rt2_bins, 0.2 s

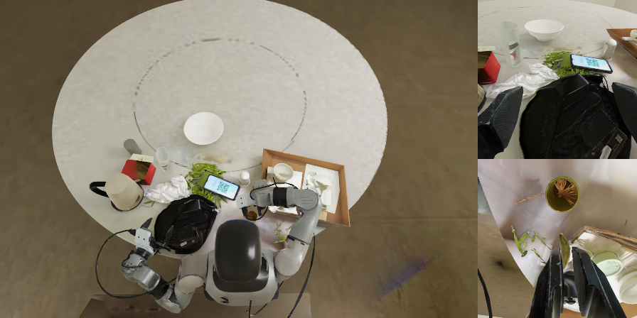R 238 -84 142, -4 -8 -100, 99 15 -6, 9. L 164 289 176, 90 -35 -24, -35 -93 4, 82. Camera -89 9 1140, 48 -1 -88, -1 -100 0

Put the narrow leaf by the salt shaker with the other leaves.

0 106 96 114 126 128 118 241 128 128 128 128 128 128 0
